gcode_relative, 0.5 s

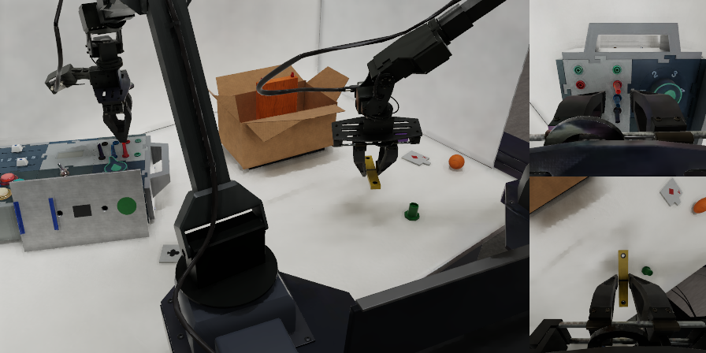R 210 -61 104, 16 -17 -97, -44 -90 8, 18. L 465 350 143, -1 0 -100, -98 21 1, 28. Camera -395 415 586, 76 -33 -56, -39 -92 0

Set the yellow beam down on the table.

T1 G91 G1 X6.7 Y59.5 Z-15.4 A0.7 B-2.0 C-1.7 S4.4
T2 G91 G1 X0.0 Y0.0 Z0.0 A0.0 B0.0 C0.0 S28.4
